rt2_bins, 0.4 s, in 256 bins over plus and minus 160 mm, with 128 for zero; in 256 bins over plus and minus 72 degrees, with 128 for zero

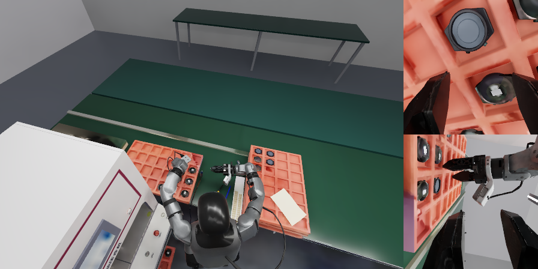R 340 -31 186, 14 98 -11, -13 13 98, 33. L 388 177 100, 25 4 -97, -69 -69 -21, 57. Camera -128 67 1104, 63 -4 -78, -6 -100 0

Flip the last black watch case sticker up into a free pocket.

0 131 127 130 129 129 128 146 135 125 128 125 120 157 69
